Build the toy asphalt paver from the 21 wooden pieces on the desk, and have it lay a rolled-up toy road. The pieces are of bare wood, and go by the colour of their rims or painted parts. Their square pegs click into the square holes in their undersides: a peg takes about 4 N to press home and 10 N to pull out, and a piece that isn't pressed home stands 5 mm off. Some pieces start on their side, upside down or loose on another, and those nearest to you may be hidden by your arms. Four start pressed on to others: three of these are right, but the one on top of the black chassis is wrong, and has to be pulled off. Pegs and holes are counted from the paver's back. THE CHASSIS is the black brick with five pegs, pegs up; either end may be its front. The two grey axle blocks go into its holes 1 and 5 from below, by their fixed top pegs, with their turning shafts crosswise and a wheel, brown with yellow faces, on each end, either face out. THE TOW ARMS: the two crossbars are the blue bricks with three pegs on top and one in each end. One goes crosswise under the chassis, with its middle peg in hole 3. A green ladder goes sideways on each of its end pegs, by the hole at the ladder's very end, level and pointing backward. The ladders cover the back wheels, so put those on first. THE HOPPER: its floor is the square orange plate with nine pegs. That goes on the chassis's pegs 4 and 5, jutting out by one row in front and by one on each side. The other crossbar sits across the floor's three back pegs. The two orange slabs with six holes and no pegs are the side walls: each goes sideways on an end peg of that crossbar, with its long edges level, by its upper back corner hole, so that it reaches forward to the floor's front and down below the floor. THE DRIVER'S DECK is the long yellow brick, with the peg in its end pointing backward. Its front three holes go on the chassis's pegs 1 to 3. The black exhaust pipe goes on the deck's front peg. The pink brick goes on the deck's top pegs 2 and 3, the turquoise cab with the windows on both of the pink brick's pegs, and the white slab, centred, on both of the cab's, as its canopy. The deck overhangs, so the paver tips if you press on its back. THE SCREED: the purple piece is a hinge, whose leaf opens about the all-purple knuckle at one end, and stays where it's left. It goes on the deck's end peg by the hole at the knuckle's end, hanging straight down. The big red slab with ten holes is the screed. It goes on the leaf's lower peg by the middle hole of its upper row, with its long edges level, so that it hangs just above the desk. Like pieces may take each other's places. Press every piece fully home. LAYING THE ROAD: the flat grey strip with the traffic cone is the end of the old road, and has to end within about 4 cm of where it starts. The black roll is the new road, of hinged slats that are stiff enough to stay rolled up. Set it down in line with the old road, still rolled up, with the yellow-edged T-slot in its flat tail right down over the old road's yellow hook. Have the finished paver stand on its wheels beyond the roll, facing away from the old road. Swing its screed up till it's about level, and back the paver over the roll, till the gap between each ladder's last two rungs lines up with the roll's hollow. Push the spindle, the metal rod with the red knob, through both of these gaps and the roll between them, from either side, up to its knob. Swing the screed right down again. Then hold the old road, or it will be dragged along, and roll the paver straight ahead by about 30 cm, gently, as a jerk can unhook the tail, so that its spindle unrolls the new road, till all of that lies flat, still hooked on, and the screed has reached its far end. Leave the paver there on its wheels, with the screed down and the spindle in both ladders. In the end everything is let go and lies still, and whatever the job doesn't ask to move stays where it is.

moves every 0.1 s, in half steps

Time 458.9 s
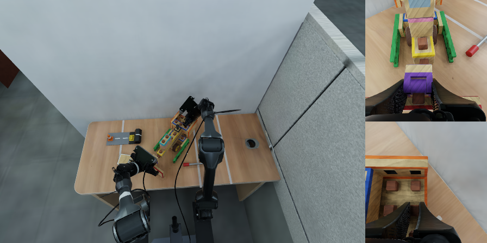C556 R505732414459587527555500584013 L462732350543571555580498440031

L504498498
L504500498
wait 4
L507500501503502496490
L511500503504502495490
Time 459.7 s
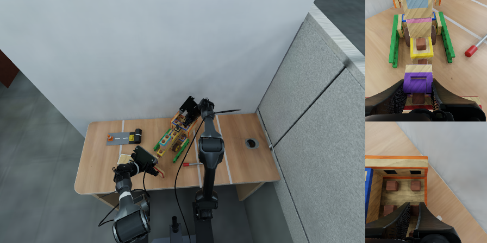C556 R505732414459587527555500584013 L463732350544571555579498439031

L511502508
L507500510
L505502509
L502500508
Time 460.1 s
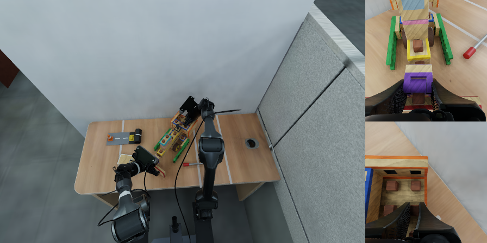C556 R505731415459587527555499584013 L464732350546570555579498438031

L504500507
L505502504
R496502497 L504504503
R496502497 L505504502
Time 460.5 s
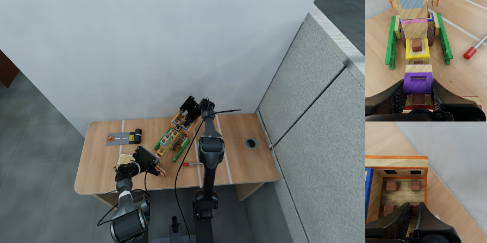C556 R506731415459587528555499583013 L465733350545570556579498438031

R496502497 L505504502
R496502497 L505504502
R496502497 L505502502
R496502497 L505502502
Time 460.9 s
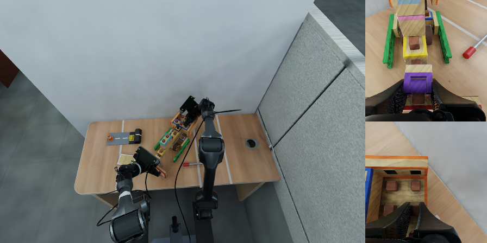C556 R506731415459587528555499583013 L465734350545570555579497439031

R498502496 L505502502
R498502496 L506502503
R498502496 L505500504507494496490
R498502496 L505498504511488494490
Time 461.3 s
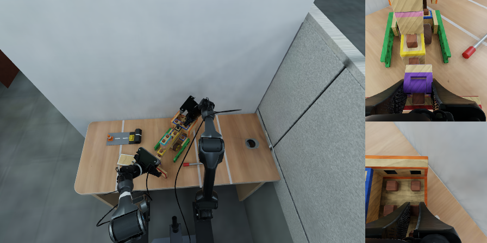C556 R506731415460587528555499583013 L466735350545569556580496440031

L502496508514486492490
L499492510517484493490
L499490510513488495490
L498490508510492497490
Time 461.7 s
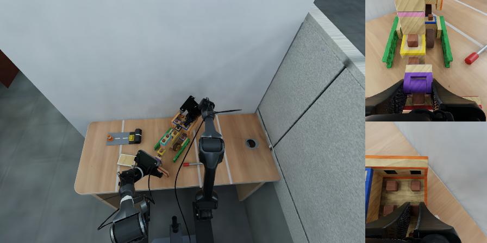C556 R506731415460587528555499583013 L466736350544564563584497445031

R496502497 L498492508506496499490
L497492506
L497492506
R496500497 L497492506
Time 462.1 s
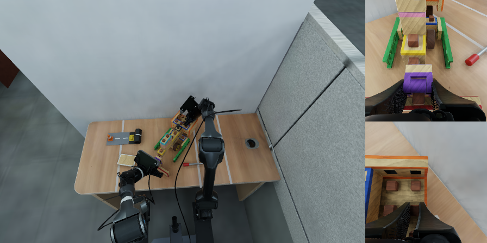C556 R506731415460587528556499583013 L466736350544563564584496446031

L498492505
L498492505
L497492506
L497492506
L491492496
L486492487
L489492488501498502490
R505500502 L497492486496496505490
